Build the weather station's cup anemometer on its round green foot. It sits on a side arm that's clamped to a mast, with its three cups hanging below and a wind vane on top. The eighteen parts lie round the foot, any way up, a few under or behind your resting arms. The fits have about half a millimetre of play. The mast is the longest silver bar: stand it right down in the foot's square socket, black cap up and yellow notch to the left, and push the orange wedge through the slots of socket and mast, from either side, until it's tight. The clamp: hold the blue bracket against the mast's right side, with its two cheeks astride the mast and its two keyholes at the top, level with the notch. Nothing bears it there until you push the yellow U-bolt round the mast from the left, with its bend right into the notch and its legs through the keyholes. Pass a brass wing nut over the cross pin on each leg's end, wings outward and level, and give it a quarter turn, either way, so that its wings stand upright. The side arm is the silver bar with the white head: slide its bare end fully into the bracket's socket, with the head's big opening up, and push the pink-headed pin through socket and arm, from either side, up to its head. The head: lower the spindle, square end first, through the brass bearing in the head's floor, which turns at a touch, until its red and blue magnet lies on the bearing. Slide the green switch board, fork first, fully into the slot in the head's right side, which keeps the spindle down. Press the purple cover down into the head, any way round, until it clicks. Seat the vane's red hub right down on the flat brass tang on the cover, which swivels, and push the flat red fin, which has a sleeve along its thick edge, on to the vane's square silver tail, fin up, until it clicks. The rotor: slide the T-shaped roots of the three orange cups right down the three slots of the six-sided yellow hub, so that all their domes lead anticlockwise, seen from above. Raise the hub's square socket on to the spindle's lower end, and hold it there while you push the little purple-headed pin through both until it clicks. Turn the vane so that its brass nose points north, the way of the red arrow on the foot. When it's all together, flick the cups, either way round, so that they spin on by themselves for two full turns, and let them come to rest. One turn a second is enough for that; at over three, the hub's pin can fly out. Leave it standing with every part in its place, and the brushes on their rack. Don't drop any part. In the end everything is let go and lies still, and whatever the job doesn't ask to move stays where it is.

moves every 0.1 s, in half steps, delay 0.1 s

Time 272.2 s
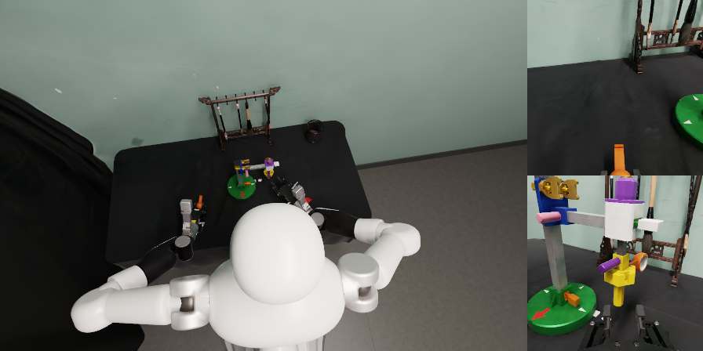C564 R507796386435503576576500565030e607745308 L420806362503550586600500496031e378724257

R494502494
hold
hold
hold
R487500515
R476500526500502502500
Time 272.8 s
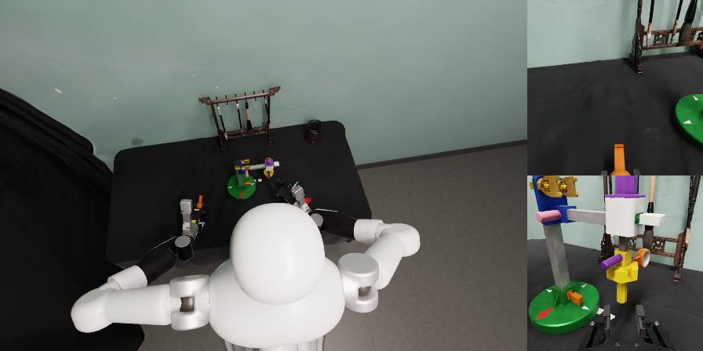C564 R506797386435505576576502565030e606746308 L420806362503550586600500496031e378724257

R476498526
R481500521
R485500519
R485498517
R489500515
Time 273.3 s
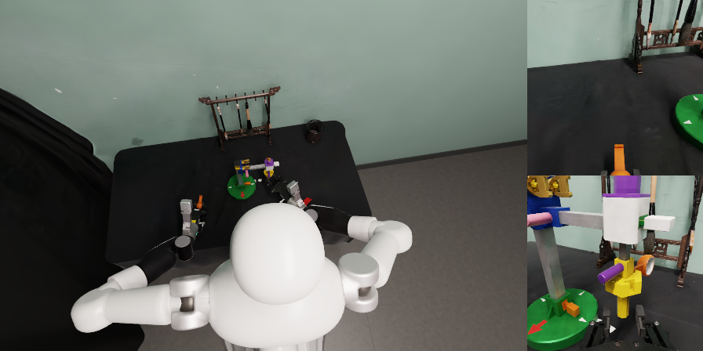C564 R501796391436504577577503564030e602748311 L420806362503550586600500496031e378724257

R493500510
R493500510
R491500511
R489500513
R491500511
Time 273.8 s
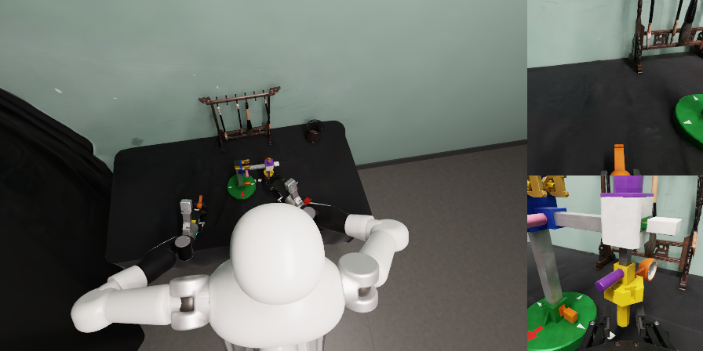C564 R499797394436504577577503564030e600749312 L420806362503550586600500496031e378724257

R496500506500500500469
R498500502500500500469
R500500502500500500481
R500500502500500500487
R500500502500500500487
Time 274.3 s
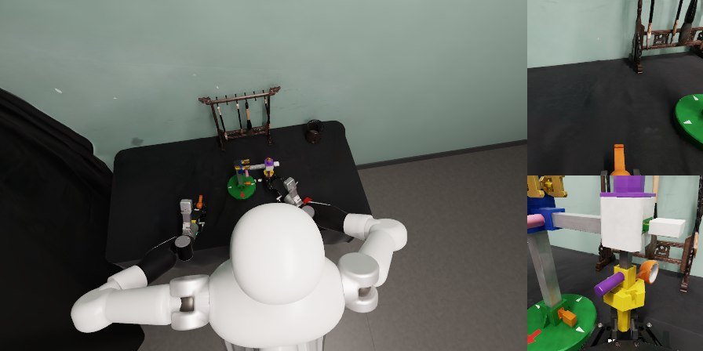C564 R498797395436504577577503564014e599749313 L420806362503550586600500496031e379725257

R500500500500500500487
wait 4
L519492491507504511490
L539486483513510519490
L574482479518518527490
L585476482525520538490
L593474486527522540490
L593476492525522540490
